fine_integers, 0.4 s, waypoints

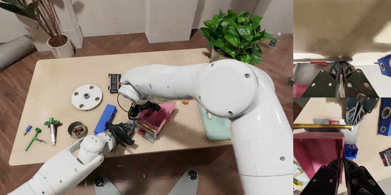R 497 -5 96, 23 -15 -96, 58 81 1, 3. L 445 68 16, 64 -52 -57, 63 78 0, 0. Camera 83 16 816, 53 -2 -85, -5 -100 0
49671,-535,9603,8765,27349,-1127,292,44502,6785,1626,7373,20742,-3847,0

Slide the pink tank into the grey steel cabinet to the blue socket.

50020,-101,9703,8749,27321,-1053,0,44309,6823,1336,7412,20846,-3836,0
